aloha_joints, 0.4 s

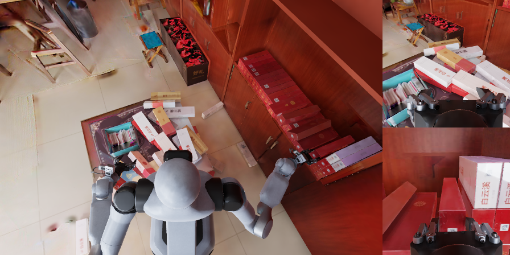R joints -80 59 73 93 45 -20 33, 292 -853 169, 35 -91 -25, -93 -36 0, 47. L joints 121 -70 -70 -136 -28 30 28, 298 322 130, 78 -24 -58, -28 -96 2, 90. Camera -168 -24 1360, 48 -3 -88, -2 -100 2
[2.112, -1.214, -1.229, -2.380, -0.484, 0.521, 0.493, 1.00, -1.402, 1.035, 1.283, 1.627, 0.793, -0.342, 0.573, 0.52]

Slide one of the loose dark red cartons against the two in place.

[2.112, -1.214, -1.229, -2.380, -0.484, 0.521, 0.493, 1.00, -1.343, 0.999, 1.238, 1.544, 0.765, -0.322, 0.597, 0.35]
